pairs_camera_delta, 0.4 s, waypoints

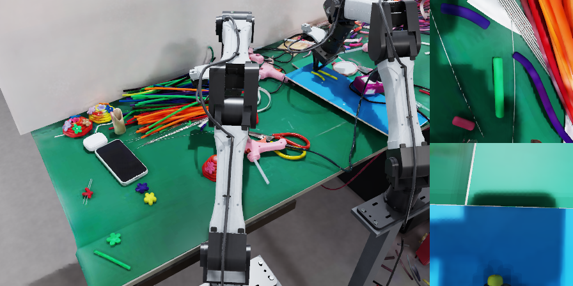R 326 -244 1310, -22 52 82, 75 -45 48, 4. L 25 -110 1109, -15 66 74, 5 -74 67, 23. Camera 756, -1 -73 -68

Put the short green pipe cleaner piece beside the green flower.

R: position x=+1 y=+0 z=+0 rotation rx=+0.0 ry=+0.1 rz=+0.1 grip=-4 | L: position x=+2 y=+7 z=+5 rotation rx=-1.1 ry=-0.6 rz=+0.2 grip=-1
